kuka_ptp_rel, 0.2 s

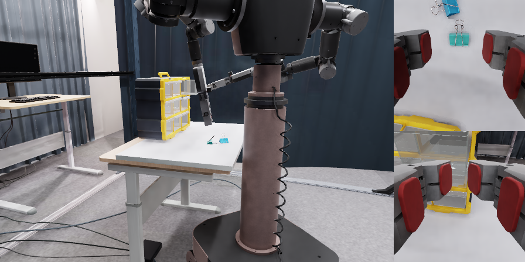R joints -65 64 -144 76 -72 17 -78, 589 -60 249, 54 77 -34, 82 -57 -1, 26. L joints -25 98 39 -86 -135 46 52, 300 88 108, -9 -17 -98, -85 52 -2, 72. Camera -808 679 355, 88 -42 -23, -43 -90 0

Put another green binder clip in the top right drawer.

L: PTP_REL {A1 0.48, A2 -0.09, A3 0.32, A4 0.05, A5 0.19, A6 -0.30, A7 0.12}
L: GRIP(71.4)
